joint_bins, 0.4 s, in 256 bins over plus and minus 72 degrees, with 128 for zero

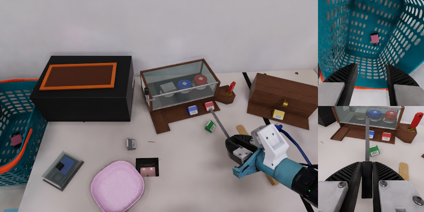R joints -19 69 -6 -68 -41 35, 271 -219 220, 77 40 -50, 46 -89 0, 18. L joints 32 102 -81 -5 50 16, 376 513 252, 36 15 -92, -34 94 3, 50. Camera -15 15 752, 63 -4 -77, -6 -100 0

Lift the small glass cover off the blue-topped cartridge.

128 128 128 128 128 128 0 129 99 161 121 139 177 112
